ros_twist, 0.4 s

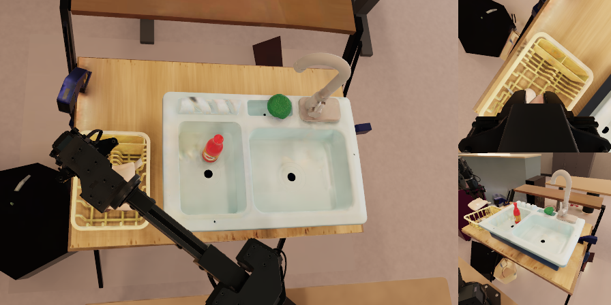R 320 320 136, 17 -1 -99, 55 -83 10, 19. Camera 158 244 775, 25 -22 -94, -10 -97 20

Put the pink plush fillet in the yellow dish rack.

twist: {linear: {x: -0.001, y: 0.000, z: -0.060}, angular: {x: -0.02, y: 0.00, z: -0.06}}
gripper: {position: 0.013}
